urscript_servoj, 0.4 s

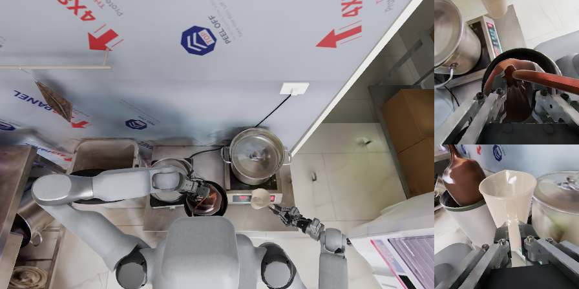R joints -123 57 77 114 34 5 -67, 235 -312 422, 54 72 -44, 79 -61 -1, 15. L joints 126 43 -87 -130 -59 24 28, 279 -11 483, -4 -55 -84, -94 29 -15, 23. Camera 33 -24 1594, 42 -2 -91, -2 -100 2
servoj([-2.1425, 0.9910, 1.3418, 1.9836, 0.5854, 0.0824, -1.1760]) # right
rq_move(212) # right
servoj([2.2013, 0.7500, -1.5235, -2.2640, -1.0242, 0.4205, 0.4857]) # left
rq_move(188) # left

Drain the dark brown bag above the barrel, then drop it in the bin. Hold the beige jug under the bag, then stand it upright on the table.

servoj([-2.0339, 0.7636, 1.2484, 1.9678, 0.6252, 0.0396, -1.1956]) # right
rq_move(255) # right
servoj([2.0107, 0.6999, -1.5579, -2.3495, -1.3041, 0.5596, 0.3825]) # left
rq_move(255) # left
